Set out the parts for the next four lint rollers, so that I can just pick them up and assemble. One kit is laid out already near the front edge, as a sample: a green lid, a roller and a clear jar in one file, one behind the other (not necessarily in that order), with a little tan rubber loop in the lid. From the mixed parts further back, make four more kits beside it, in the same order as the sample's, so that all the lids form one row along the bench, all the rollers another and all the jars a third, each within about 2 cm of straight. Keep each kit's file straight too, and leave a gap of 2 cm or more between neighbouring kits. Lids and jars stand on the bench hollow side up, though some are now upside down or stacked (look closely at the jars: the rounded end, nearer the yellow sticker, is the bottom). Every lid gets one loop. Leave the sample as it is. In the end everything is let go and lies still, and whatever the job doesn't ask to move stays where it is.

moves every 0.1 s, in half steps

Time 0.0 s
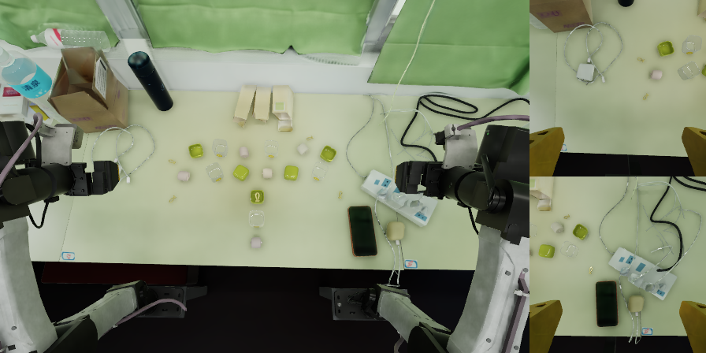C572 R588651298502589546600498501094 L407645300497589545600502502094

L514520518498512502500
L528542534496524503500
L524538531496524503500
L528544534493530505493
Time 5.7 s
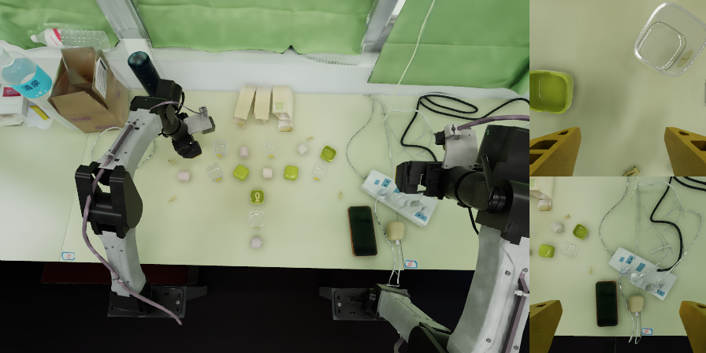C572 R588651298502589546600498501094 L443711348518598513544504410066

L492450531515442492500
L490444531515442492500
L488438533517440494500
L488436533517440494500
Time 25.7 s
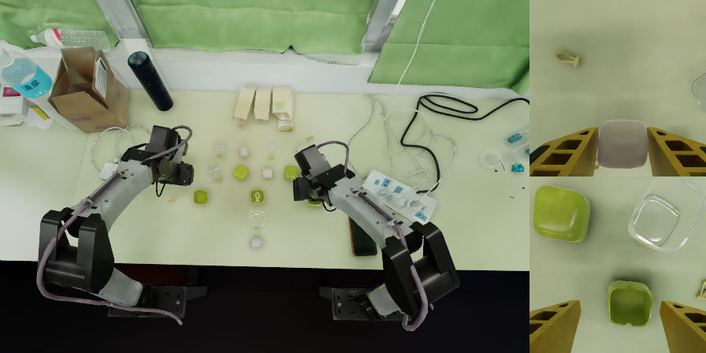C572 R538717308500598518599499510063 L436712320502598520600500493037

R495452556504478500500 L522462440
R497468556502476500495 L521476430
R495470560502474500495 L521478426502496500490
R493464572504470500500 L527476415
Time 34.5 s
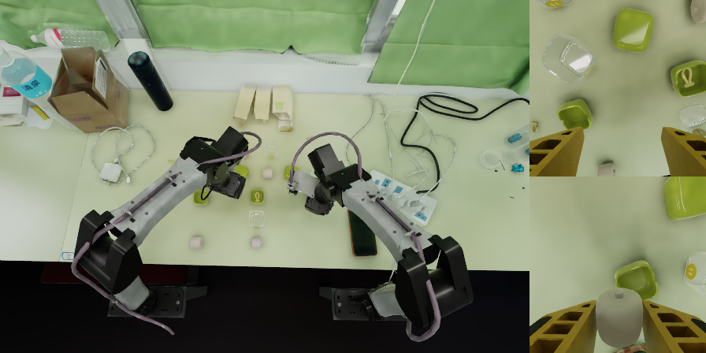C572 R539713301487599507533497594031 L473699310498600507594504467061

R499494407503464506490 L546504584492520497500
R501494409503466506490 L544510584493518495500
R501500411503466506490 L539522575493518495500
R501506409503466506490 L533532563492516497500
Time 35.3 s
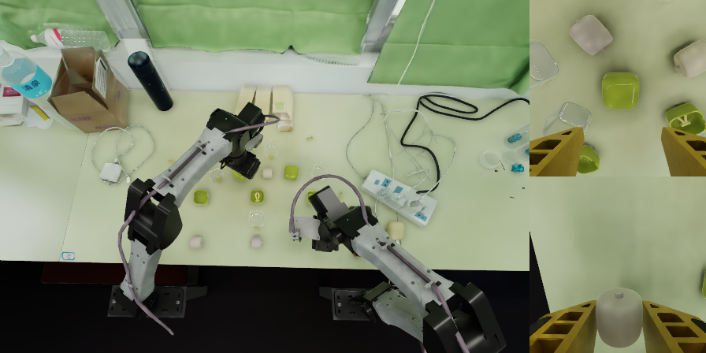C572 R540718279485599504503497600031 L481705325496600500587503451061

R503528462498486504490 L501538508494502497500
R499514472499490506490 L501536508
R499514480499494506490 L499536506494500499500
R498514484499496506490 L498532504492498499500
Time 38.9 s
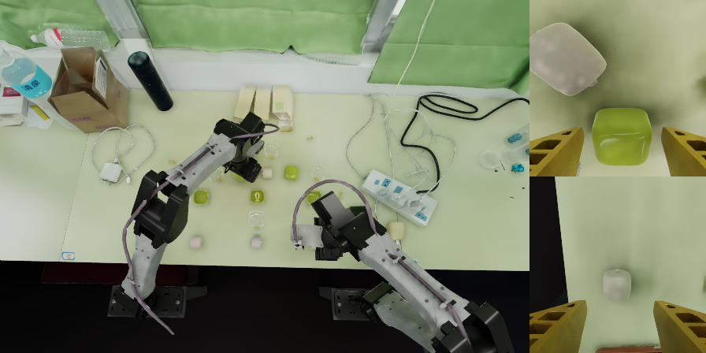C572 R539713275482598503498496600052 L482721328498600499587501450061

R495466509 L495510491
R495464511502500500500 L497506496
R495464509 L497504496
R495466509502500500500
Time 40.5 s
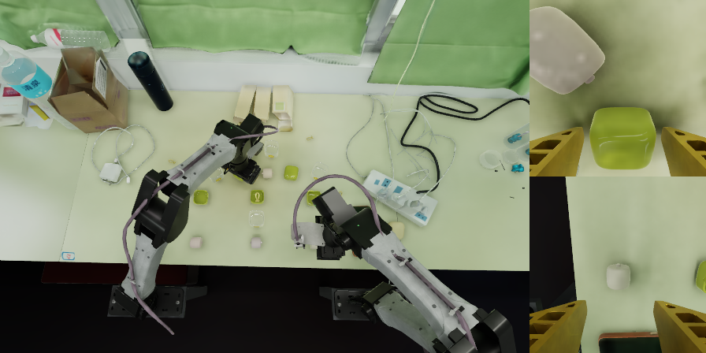C572 R539707275483599502498498600052 L481722327497600497587501450053

L502498500500500500469
L502498500500500500485
L502498500500500500488
L502498500502500500488
L502498502502500500488
R495496509501500506500 L505470507505500495490
R490492517502498514500 L511440511507500489490
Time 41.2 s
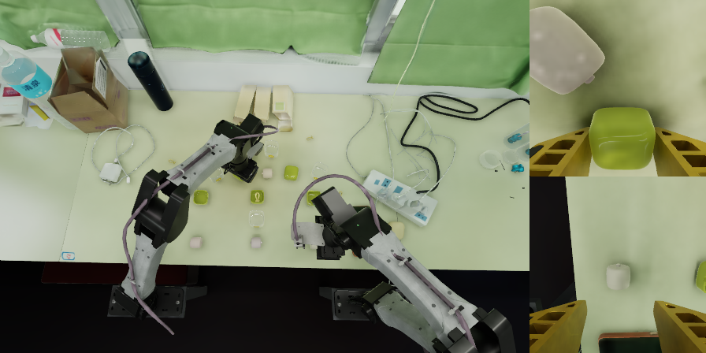C572 R539707275483599502497498600052 L481722326498600497587500450044

R485490520501498520500 L516412518512500485490
R483490520501498522500 L517404524516500484490
R477488525502496531505 L514406514512498471490
R472484531503494539505 L505414491501496462490
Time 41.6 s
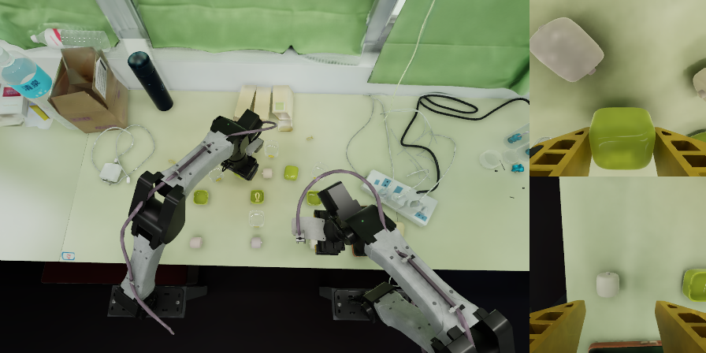C572 R537706279473596504497495600056 L481716326504600496587495451044

R468482534502492545505 L504420480496494451490
R466480530502490547500 L512428483497494445490
R464480528502488549500 L522430483499496441490
R464478528504488551500 L529428479499498439490
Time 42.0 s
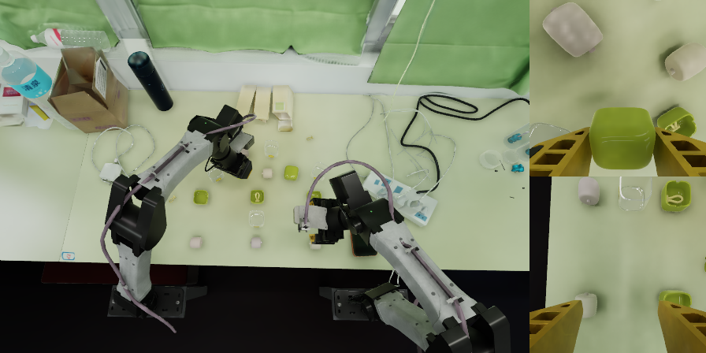C572 R533704286456589507497491600059 L480711324524597493586476456044

R465480526502488551506 L529426477499498439490
R465480522502488551506 L529424475497498439490
R465482520500488550505 L527424475497498439490
R468482518500490552500 L527424475497496439490
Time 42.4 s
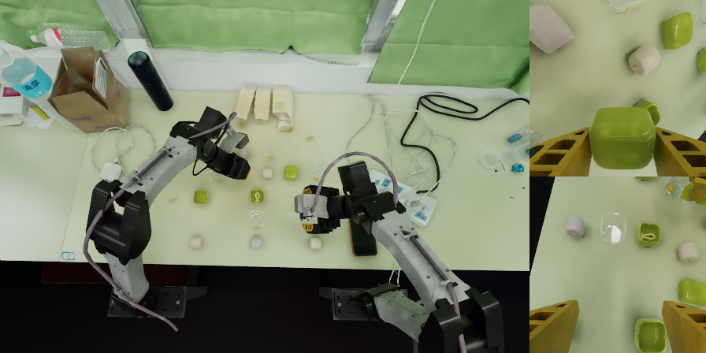C572 R526700295434575510495483598066 L481706322552585492576449460044

R468482516498490552500 L528422473496496439490
R470484512498490552500 L528420469494494439490
R473488509494488550505 L526420469494494439490
R475490507492488549505 L524422467492494438490
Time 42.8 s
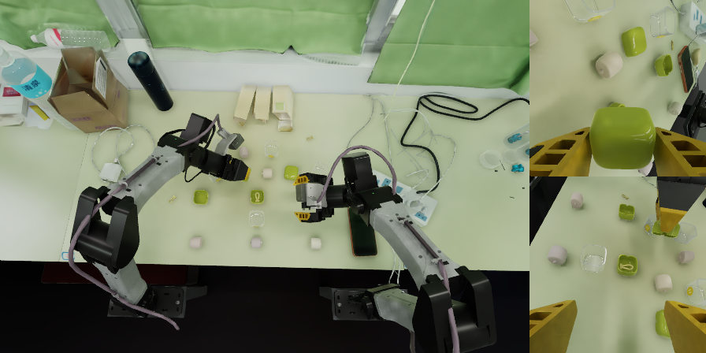C572 R519697302418556510495475597070 L483701319574567493561430463044

R477490507490490551505 L523422465487494440490
R479488505490490551500 L521424462485494440490
R480492501482490550500 L517426460481494441490
R482494500478490548500 L515428458477496443490
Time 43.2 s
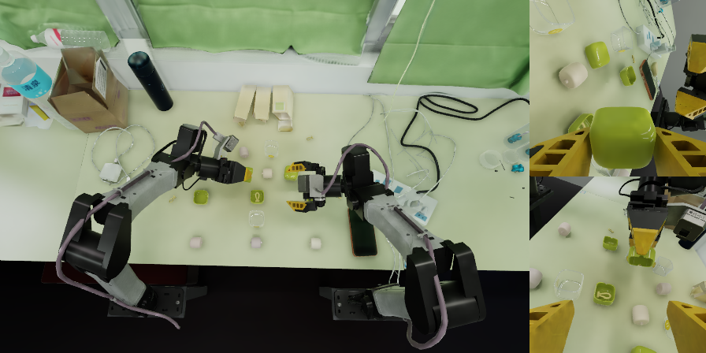C572 R514693309407536511497465594074 L485696317588546496542416465044

R482500498472490547505 L513444457468496446490
R482504496466488544505 L511460457460496449490
R467510494457488535505 L516460456458498452490
R457518493451488524500 L519464460453500460490
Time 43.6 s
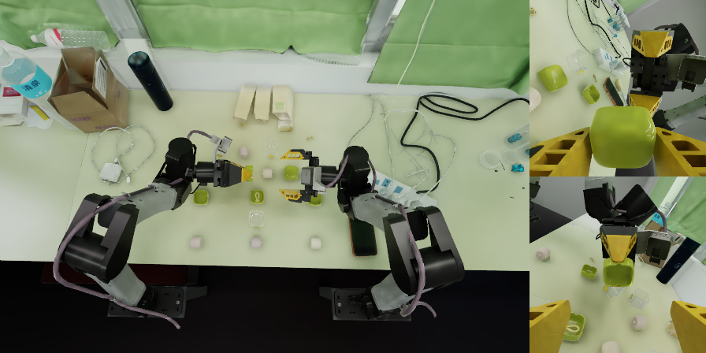C572 R507687316401507508504454589080 L487687314599512500511409460043

R459520489450490512500 L516488466447502475490
R461518491457494505500 L526500473451504488490
R464502498475498503500 L531496482468504494490
R464498502486500502500 L532490490486502496490
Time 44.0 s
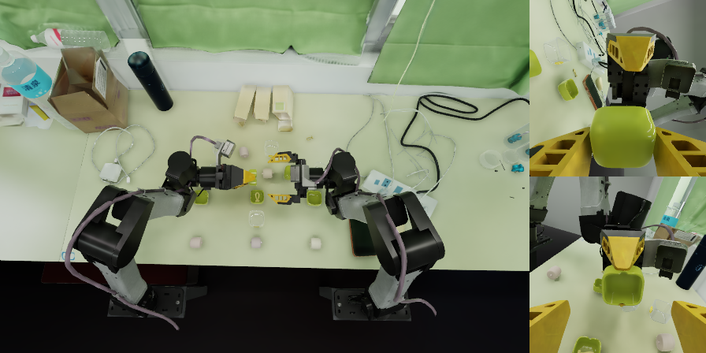C572 R499689313400504501500469595081 L490686310600504497503403476043

R471502504490504501500 L527488497497498496490
R479504507494506499500 L522484503
R483504506494506499500 L515486506
R485506508496504500500 L513486506
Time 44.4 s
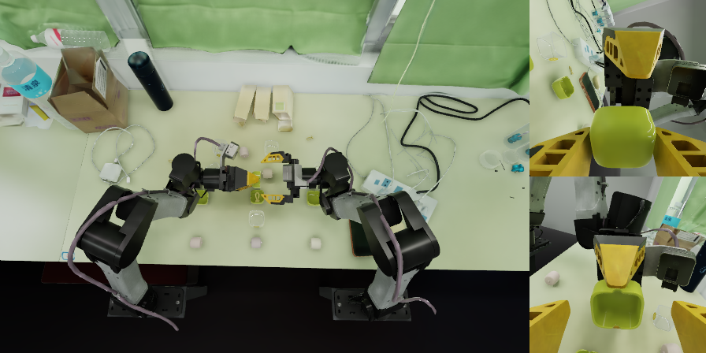C572 R495688313400503501500470595081 L492686310600503496502403477043

R485506506494504499500 L509486507
R485508506494504499500 L509486505
R483508504494504499500 L509486505
R489508505494504499500 L509486505
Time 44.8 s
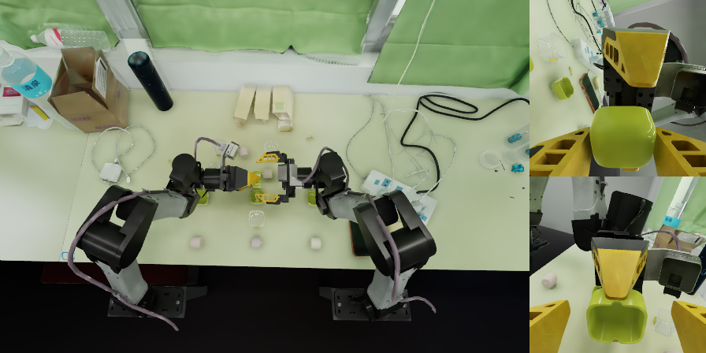C572 R492688313400503501500469595081 L493686310600503497502403478043

R495508505494504499500 L507488505
R501508506494504499500 L505488507
R501508506494504499500 L503490504
R501508504494504499500 L502494502
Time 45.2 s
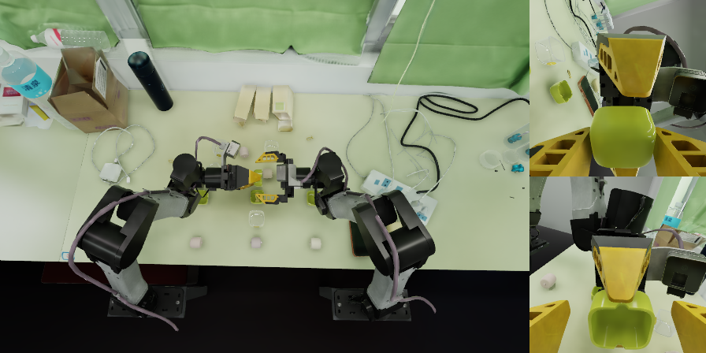C572 R492688314400503501500469595081 L493685310600502498502403477043

R501508504494504499500 L500496500
R501506504494502499500
R502504502
hold
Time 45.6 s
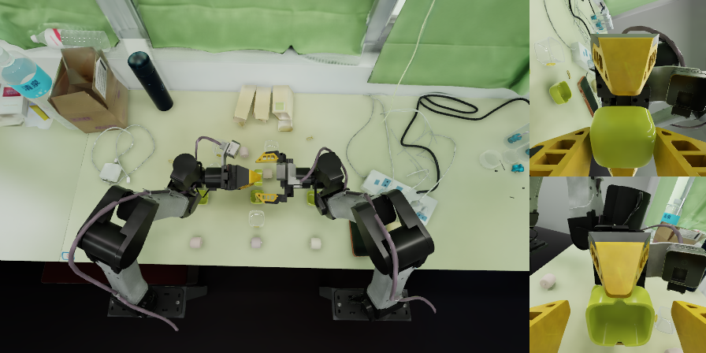C572 R492689314400504502501472596081 L494685310600502498501403477043

hold
hold
R502500500500502500460
R502500500500500500460
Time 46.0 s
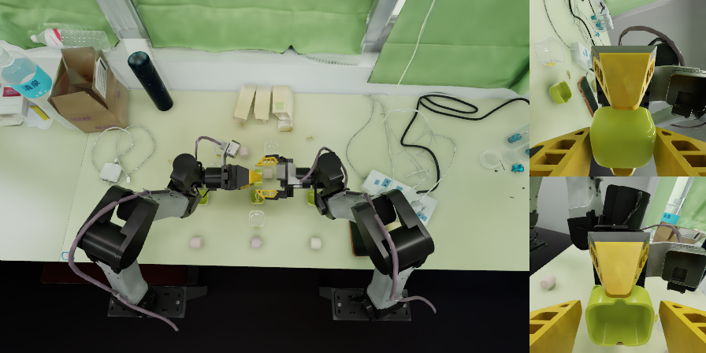C572 R492689314400504503501472596052 L494685310600502498501403477043

R502500500500500500470
R502500498500500500487
R500500498500500500488
R500502498500500500488
R500502498500500500488
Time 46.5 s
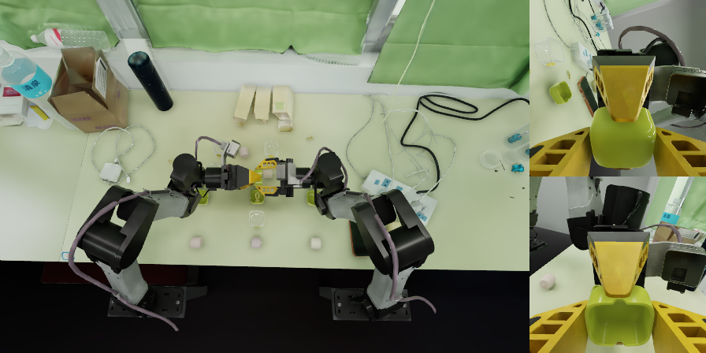C572 R492689314400504503501472596043 L494685310600502498501403477043

L500498500502500500526
L500498500502500500526
L500498500502500500516
hold
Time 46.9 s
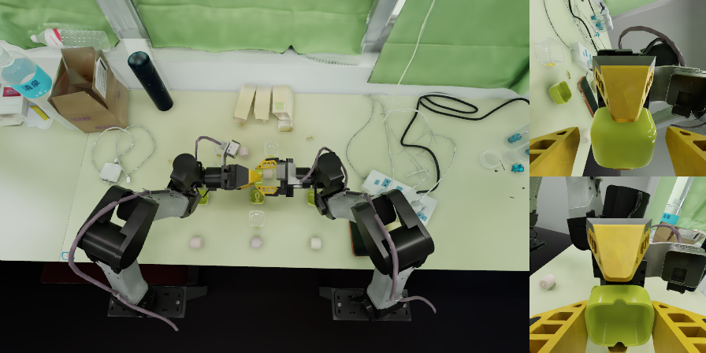C572 R492689314400504503502472596043 L494685310600502498501403477068

hold
hold
R523496497501500494490 L472490501504500500500
R545492498503502490490 L442482499506500499500
R549478494511502493490 L438478494506502499500
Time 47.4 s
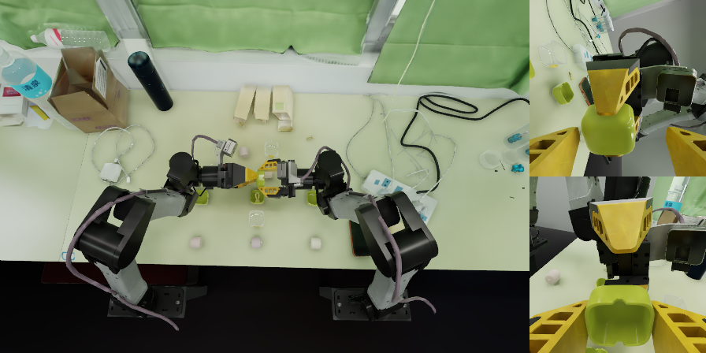C572 R495692314400509504502478598043 L490684312600502499502403475068

R545478494518502482490 L429488489497496510500
R532494488512500469490 L428504479487492521500
R523490491525498465490 L429510475489486527500
R519474512543498465490 L436506482501484528500
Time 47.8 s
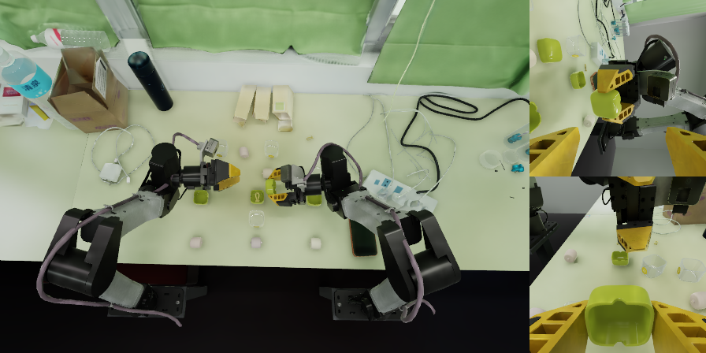C572 R501699309405531501499494600043 L479683311599515505515401493068

R517474524545500463490 L445510487502482532500
R515482526541500461490 L446516495502480534500
R515486524535500458490 L446510509506478535495
R513490522530500457490 L447504518505478537495
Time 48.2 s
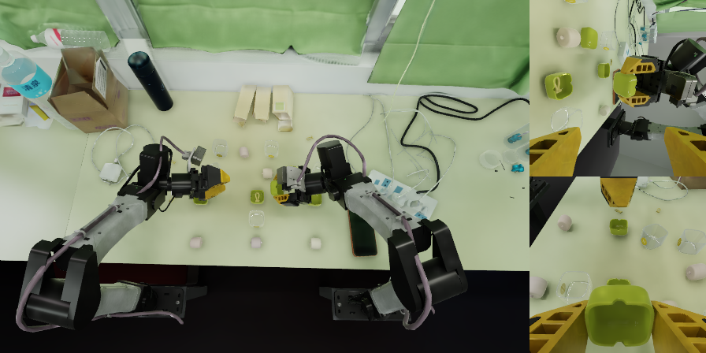C572 R507704310416554503498491600043 L471686307593534511534406507065

R510494519526500457490 L445506517501476538495
R508500517520498456490 L444510515497476538500
R510506517516500454490 L442512515493474537500
R510512517512500453490 L442514513491474539500
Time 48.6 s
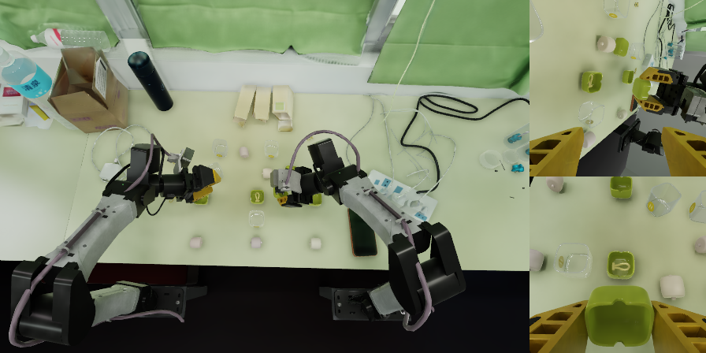C572 R510707309433574504496491600043 L463688307583553517550416519061

R510518517508502453490 L442514513489474539500
R512524516506502450490 L440514513487474539500
R512524516506502450490 L438516512485472540494
R512520516506504452490 L436518512485472540494
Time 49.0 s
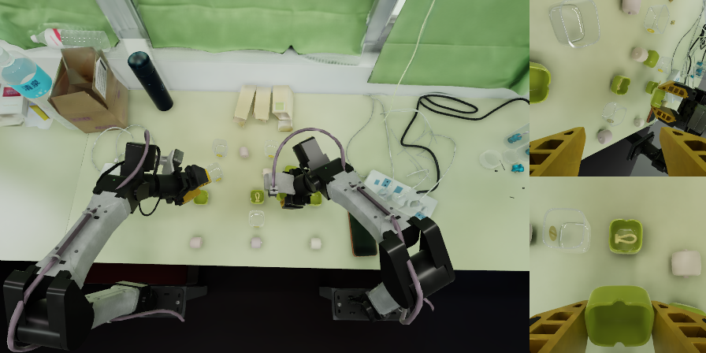C572 R513712308453588502494494600043 L457690307570569519562428532058

R512518516504506452490 L436524510481472540495
R512518516502506452490 L434530510477470539500
R510520515502506452490 L435532508475468541500
R508520517502508452490 L433536506473466541500
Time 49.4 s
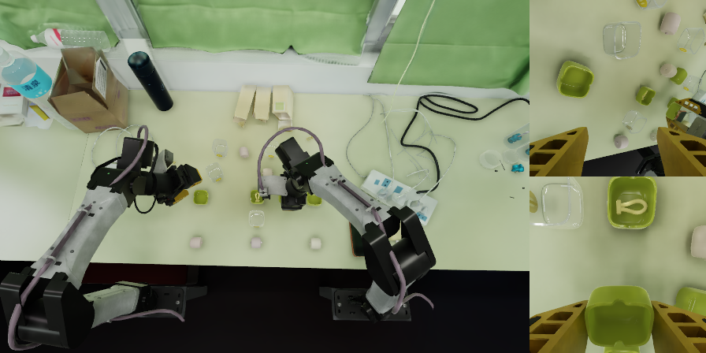C572 R517718308482598500494499600043 L449692307550585518571448546054

R508528515504508454490 L431536503471466541495
R506534517503508456490 L433536504473466541495
R504540515503506472490 L433534504472466543500
R500540516506504487490 L431534502472464543500
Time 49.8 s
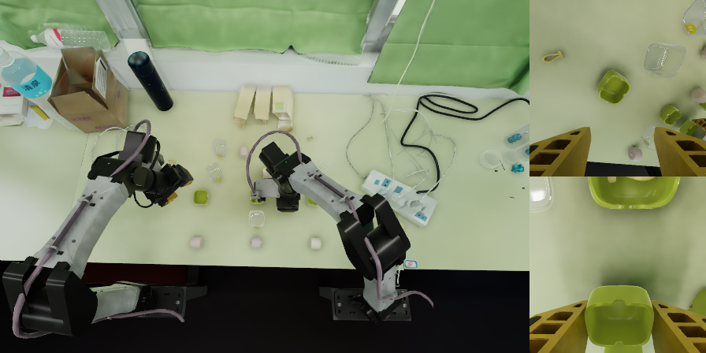C572 R519724308503600498497502600043 L442695307533594512573467560049

R499520512507502495490 L433536502472464543500
R498508502 L434538500474466543500
R501504494 L438542498477470537500
R499504492 L444544497482476530500
